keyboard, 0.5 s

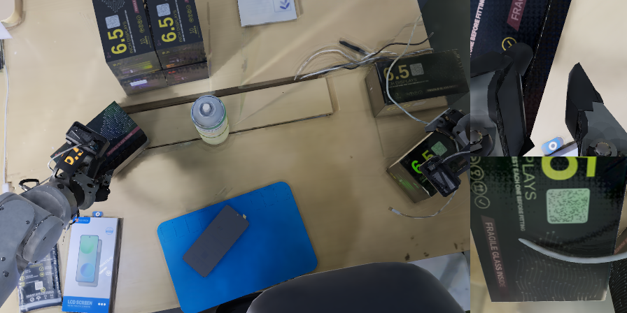R 421 1010 231, -5 100 -2, -62 -2 78, 120. L -256 1021 186, 27 82 50, 87 1 -49, 16. Camera 1148, 0 98 21, 100 0 0

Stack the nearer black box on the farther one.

R> d5 f46 w3 i1 l2 x39 L> d125 f16 s55 k10 e5 j7 z49
